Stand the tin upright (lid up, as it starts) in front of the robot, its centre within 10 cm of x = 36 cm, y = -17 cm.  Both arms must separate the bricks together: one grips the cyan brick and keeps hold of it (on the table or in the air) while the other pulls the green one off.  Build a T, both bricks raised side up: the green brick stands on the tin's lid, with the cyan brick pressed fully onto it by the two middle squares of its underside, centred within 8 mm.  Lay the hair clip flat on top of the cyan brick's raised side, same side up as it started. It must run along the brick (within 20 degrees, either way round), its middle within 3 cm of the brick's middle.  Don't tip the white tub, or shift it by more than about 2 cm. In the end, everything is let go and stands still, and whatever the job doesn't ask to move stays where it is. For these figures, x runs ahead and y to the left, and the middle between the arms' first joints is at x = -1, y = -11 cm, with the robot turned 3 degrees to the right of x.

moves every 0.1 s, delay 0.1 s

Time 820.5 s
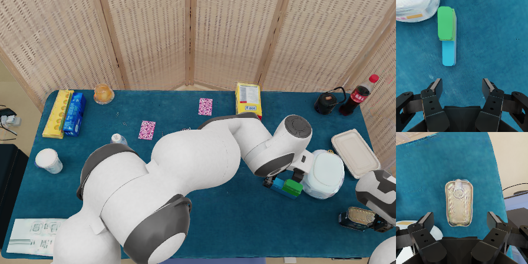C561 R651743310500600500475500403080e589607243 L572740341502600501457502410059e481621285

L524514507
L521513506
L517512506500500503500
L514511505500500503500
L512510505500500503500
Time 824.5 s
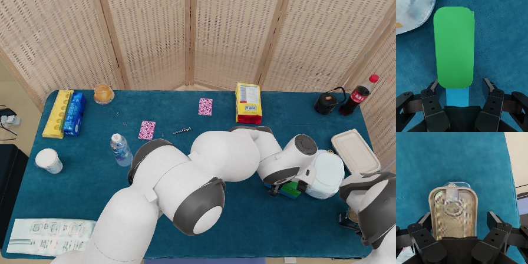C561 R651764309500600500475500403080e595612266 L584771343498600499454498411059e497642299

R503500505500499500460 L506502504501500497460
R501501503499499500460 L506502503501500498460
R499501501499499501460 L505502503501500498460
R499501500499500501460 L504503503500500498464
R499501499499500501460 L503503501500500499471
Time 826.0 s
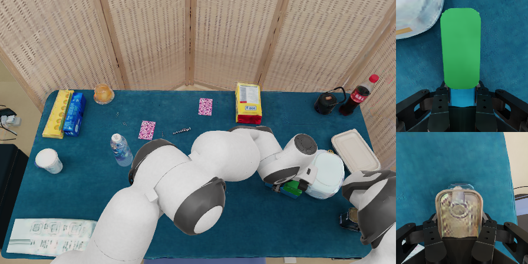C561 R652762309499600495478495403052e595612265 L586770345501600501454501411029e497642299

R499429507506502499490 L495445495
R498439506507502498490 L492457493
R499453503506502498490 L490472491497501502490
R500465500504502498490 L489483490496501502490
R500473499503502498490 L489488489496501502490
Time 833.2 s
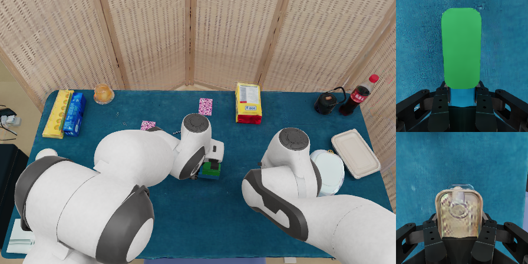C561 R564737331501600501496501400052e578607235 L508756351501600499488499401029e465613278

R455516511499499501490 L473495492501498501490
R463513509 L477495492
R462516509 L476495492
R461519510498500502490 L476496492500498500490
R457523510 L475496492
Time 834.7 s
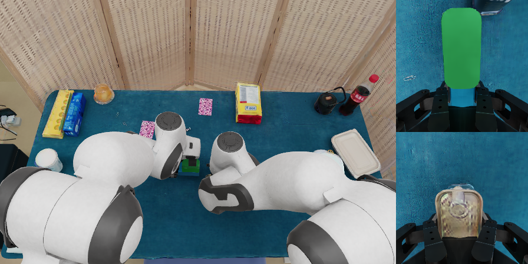C561 R529759339500600500502500400052e566612269 L489755352501600500496500400029e460612275

R498515502 L477496491500498500490
R499512502 L478496491
R499509501 L481496490
R499506501 L483496490
R499503500500501499520 L484496490501499500490
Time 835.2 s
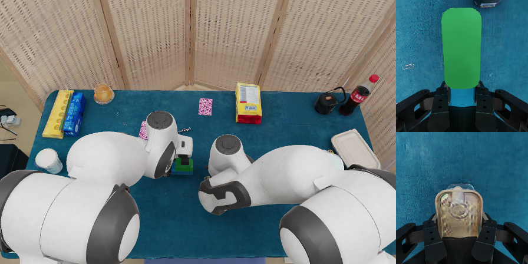C561 R529764340500600500501500400052e565614274 L484756353501600499498499400029e459611275

R499503500500500499520 L485496490
R500488499500500500520 L487496490
R500474499499500500513 L489496490
R501460496499501499505 L492496490
R502463493 L493496490
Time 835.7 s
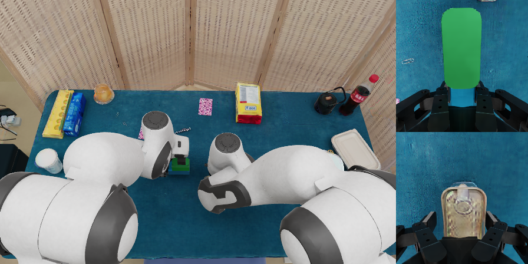C561 R528761342499600501501501400072e565613273 L481755353501600500499500400029e458611274

R497465494498499506500 L494496491
R491470494497499513500 L496496494
R488477496497498520494 L498497497
R486483497497498523494
R485486498497498524492
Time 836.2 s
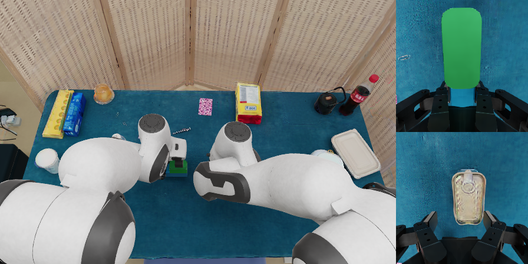C561 R523749344485599502499502400068e567610264 L479754350501600501499501400029e458610271

R483488499498498525500 L501502501
R480487501498497526500 L501502501
R477486503498497527500 L501502501
R476485505498497528500 L501502501
R475485507498497529500 L501502501
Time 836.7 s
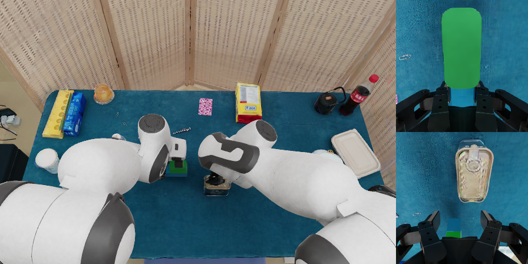C561 R517744346456590501499501400062e568610264 L479754350500600501499501400029e458610270

R481491505499497521500 L501502501
R483493506499498520500 L501502501
R482494504499498519500 L501502501
R482494504499498519500 L501502501
R487496503499498514500 L501502501
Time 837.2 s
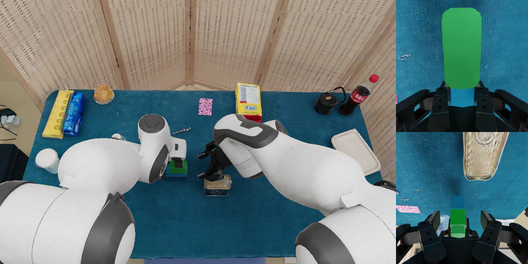C561 R511739348435576500500500400062e569611266 L479754350500600501499501400029e458610270

R489497503499498513500 L501501502
R488496503499499513500 L501500502
R487495503500499514500 L501500503
R487495503500499514500 L501500502
R488495503500499514500
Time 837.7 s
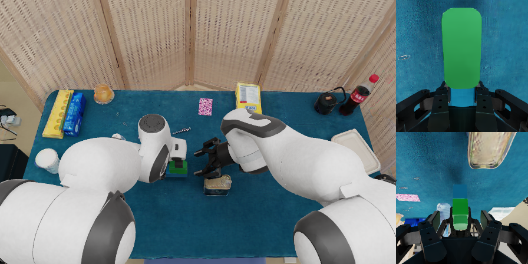C561 R508738350425566500500500400062e570612270 L479754350501600500499500400029e458610271

R490496503500499512500
R493498502500499509500
R495499501500499506500
R495499500500500505500
R495498500500500505500
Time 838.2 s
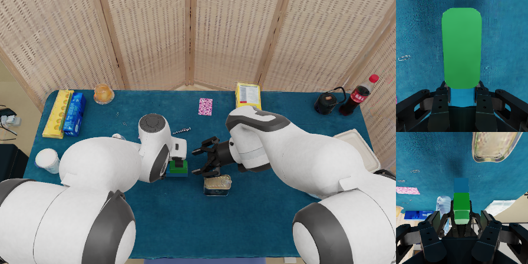C561 R506737351421561499501500400062e570613272 L479755350501600500499500400029e458610271

R495498499500500505500
R497499499500499504500
hold
hold
hold
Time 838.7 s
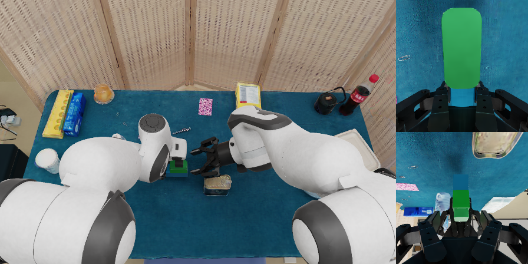C561 R505736351418557499501500400062e571613273 L479755350501600500499500400029e458610271

hold
hold
hold
R489509498
R478517497500501499500
R473522497
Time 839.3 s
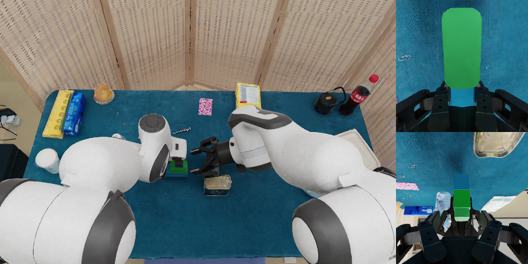C561 R504737351417556499501500400062e570613274 L479755350501600500499500400029e458610271

R472525498
R477523500501500497500
R482519503501500497500
R488515504501501497500
R492512504501501497500
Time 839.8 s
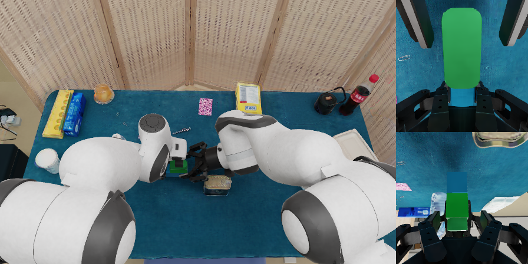C561 R495743349417555498502499400062e567616280 L479755350501600500499500400029e458610271

R496509504501501497500
R498507503501501497500
R499505502501501496500
R500505501501501496500
R500504501501500496460
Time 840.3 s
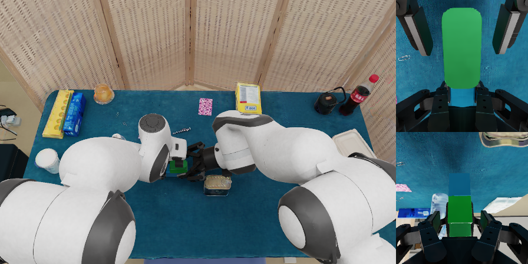C561 R493744350417555499501499400062e567617282 L479755350501600500499500400029e458610271

R500504500501500497460
R499503500501500497460
R500502500500500498460
R500501500500500499460
R500500500500501500468
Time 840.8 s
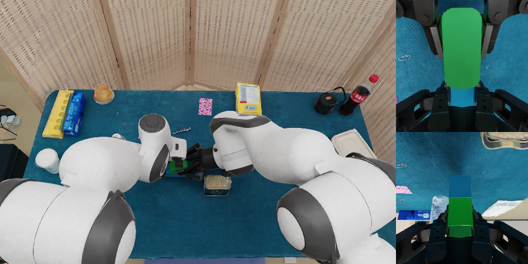C561 R493745350418558499501500400031e566617281 L479755350501600500499500400029e458610271

R501500500499501500471
R501500500499501500471
R501500500499501500471
hold
hold
hold
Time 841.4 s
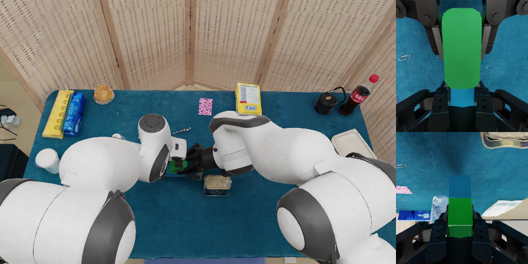C561 R493745350418558499501500400029e566617282 L479755350501600500499500400029e458610271

hold
R501499500500500502490
R502498500500500504490
R502497500500500507490
R503496500500499509490
R503493500501499508490
R503490500501499506490
R503488500502499504490
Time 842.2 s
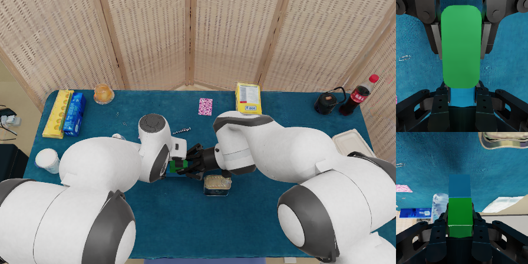C561 R493745350416554500500499400029e567618282 L480755351501600500499501400029e458610271

R503485499502499503490
R504482499502499503490
R504478499502499503490
R504479499502499503490
R504480499501499503490
R504484499
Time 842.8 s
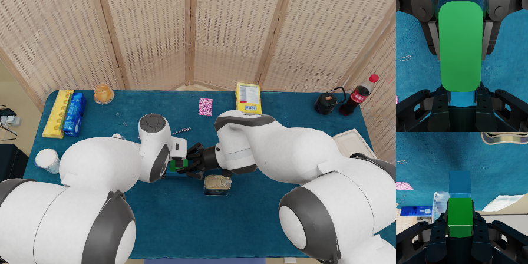C561 R493743351416554500500499400029e567617281 L480754351501600501499501400029e458610271

R504487498
R504488498
R504488498
R504490498
R503493497
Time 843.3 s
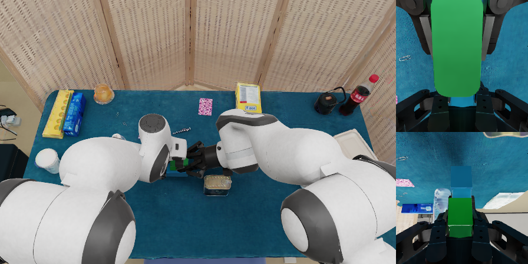C561 R494740351415552501499500400029e568616280 L480755350501600500499500400029e458610271

R501498494 L500498501
R500501493 L500498503
R499503495 L500497503
R499503497 L500498503
R498502499 L500498503
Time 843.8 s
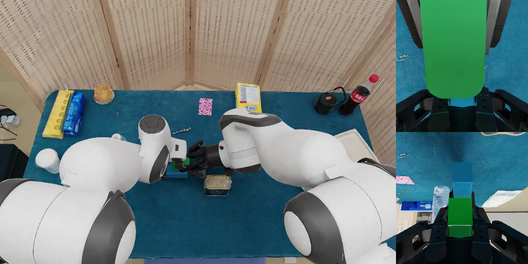C561 R495739350414551500500500400029e568615278 L479755350501600500499500400029e458610271

R498501501 L500498503
R498501501 L500498502
R498501501 L500499501
R498501501
R498501501
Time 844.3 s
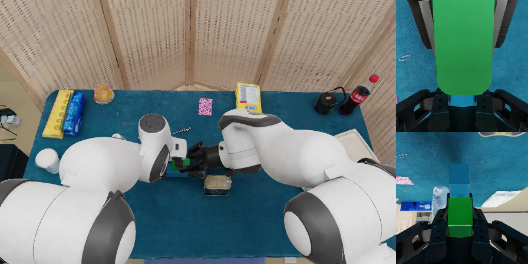C561 R495739350414552500500500400029e568615278 L480754350501600500499500400029e458610271

R498501502
R499501502
R499501502
R500501503
R514501499500500498490
R529500495500500496490
R536500493500500496490
R545498489501501496490
